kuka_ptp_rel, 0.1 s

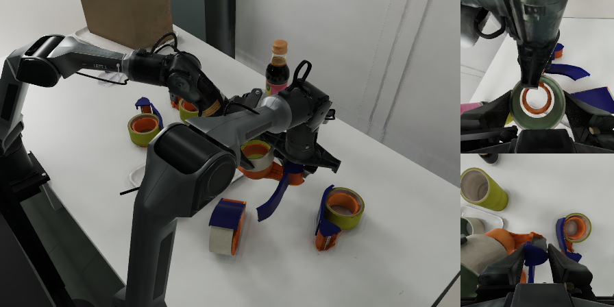R joints 6 111 -90 11 62 -17, 431 -223 142, 23 16 -96, 32 -94 -8, 40. L joints -50 123 -113 4 45 16, 383 -145 174, 45 -43 -78, -87 -40 -29, 86. Camera -74 -582 749, 48 54 -69, 75 -66 0

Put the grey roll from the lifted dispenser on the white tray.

R: GRIP(0.0)
L: PTP_REL {A1 0.35, A2 -2.19, A3 3.54, A4 -0.32, A5 -1.30, A6 0.22}
L: GRIP(45.2)
